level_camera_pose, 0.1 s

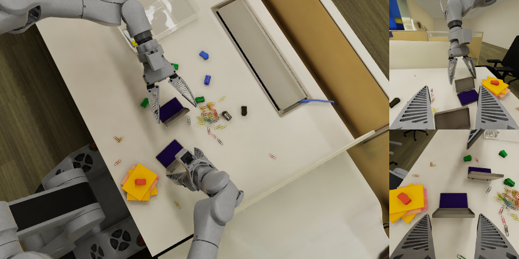R -36 1277 202, -33 88 34, 71 0 70, 117. L -55 1193 353, 39 38 -84, -90 -1 -43, 119. Camera 1330, 0 97 24, 100 0 0
R491819300467588534571500570117 L486798338539538416410499457119

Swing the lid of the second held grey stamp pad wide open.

R491819300467588534571500570120 L487798339540538416410500457120
